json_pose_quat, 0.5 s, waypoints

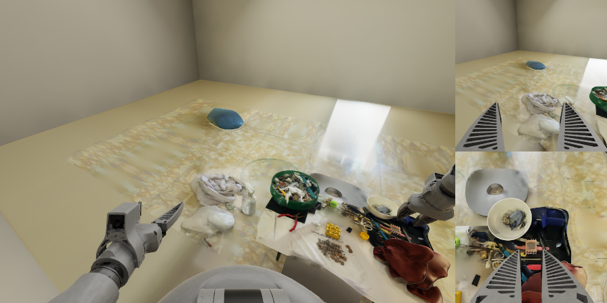R 485 -654 107, 26 -17 -95, -55 -84 0, 40. L 408 242 290, 93 -2 -36, -2 -100 0, 119. Base. Camera 38 26 737, 83 2 -56, 1 -100 -2
{"right": {"position": [0.485, -0.654, 0.107], "rotation": [0.044, 0.946, -0.284, 0.149], "gripper": 0.040}, "left": {"position": [0.408, 0.242, 0.290], "rotation": [0.006, 0.824, -0.005, 0.567], "gripper": 0.119}, "base": [0.000, 0.000, 0.000]}

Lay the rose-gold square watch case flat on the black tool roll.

{"done": true}
